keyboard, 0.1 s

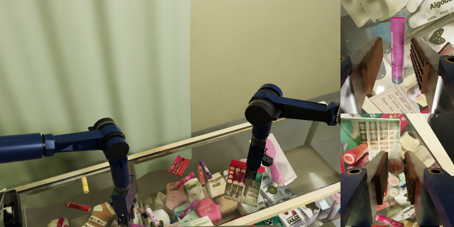R 238 808 621, -1 100 -2, -33 -2 -94, 16. L -144 892 529, 0 100 0, 20 0 98, 27. Camera 936, -1 65 76, 100 2 0

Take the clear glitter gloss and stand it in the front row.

R> f1 x7 L> f1
